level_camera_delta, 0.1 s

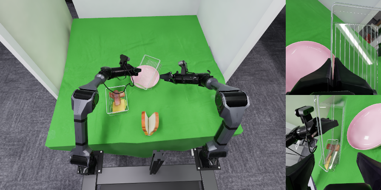R 113 737 563, -87 35 34, 47 79 40, 75. L -31 778 659, 82 38 43, 57 -44 -70, 4. Camera 933, -1 86 52, 100 1 0

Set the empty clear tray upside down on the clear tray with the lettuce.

R498500501500501500501 L500500500500500500498
